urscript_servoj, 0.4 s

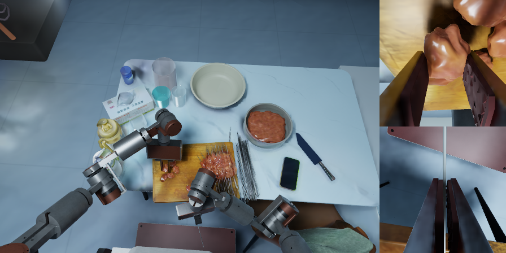R joints 138 -97 -145 -91 40 121 -129, 269 -42 40, 0 0 -100, -31 95 0, 2. L joints -136 -104 144 -56 -48 108 -55, 463 107 61, -39 0 -92, 0 -100 0, 23. Camera 42 -32 1258, 47 3 -88, 6 -100 0
servoj([2.4020, -1.6926, -2.5225, -1.5963, 0.6998, 2.1110, -2.2447]) # right
rq_move(250) # right
servoj([-2.3796, -1.8070, 2.5144, -0.9690, -0.8434, 1.8877, -0.9628]) # left
rq_move(185) # left

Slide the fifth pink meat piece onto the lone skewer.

rq_move(255) # right
servoj([-2.3992, -1.7957, 2.5394, -0.9755, -0.8848, 1.8829, -0.9751]) # left
rq_move(197) # left
